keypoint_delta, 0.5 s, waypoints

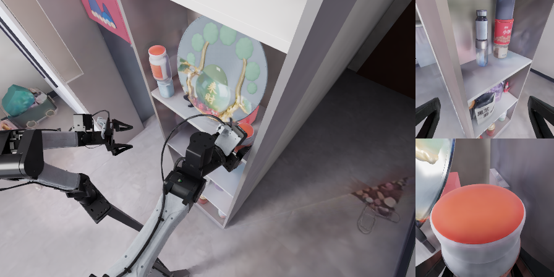R 101 526 321, 74 25 62, 64 2 -77, 55. L -337 736 475, 96 19 19, 19 -1 -98, 98. Camera 921, 0 85 53, 100 0 0

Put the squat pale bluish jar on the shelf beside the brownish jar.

R491476492503504493491501512 L500501500501500500501499500
